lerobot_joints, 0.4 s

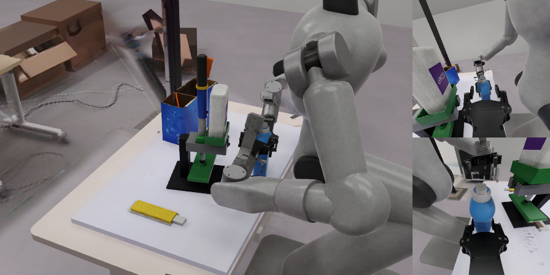R joints -9 40 -27 -86 14 -24 72, 192 -82 82, -18 93 -33, 98 19 0, 47. L joints 30 32 13 -106 -17 -25 -65, 176 25 202, 8 -100 -3, -99 -8 -9, 63. Camera -165 1132 935, 35 -76 -54, -91 -42 0
{"right_j1.pos": -8.7, "right_j2.pos": 39.9, "right_j3.pos": -26.9, "right_j4.pos": -85.5, "right_j5.pos": 14.3, "right_j6.pos": -23.9, "right_j7.pos": 71.9, "right_grip.pos": 66, "left_j1.pos": 29.9, "left_j2.pos": 31.6, "left_j3.pos": 13.0, "left_j4.pos": -106.0, "left_j5.pos": -17.1, "left_j6.pos": -25.4, "left_j7.pos": -64.5, "left_grip.pos": 89}

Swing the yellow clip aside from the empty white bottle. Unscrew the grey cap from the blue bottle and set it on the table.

{"right_j1.pos": 12.5, "right_j2.pos": 41.2, "right_j3.pos": -47.7, "right_j4.pos": -75.1, "right_j5.pos": 21.7, "right_j6.pos": -29.0, "right_j7.pos": 79.8, "right_grip.pos": 1, "left_j1.pos": 21.1, "left_j2.pos": 31.3, "left_j3.pos": 20.4, "left_j4.pos": -107.7, "left_j5.pos": -10.9, "left_j6.pos": -10.8, "left_j7.pos": -62.7, "left_grip.pos": 84}
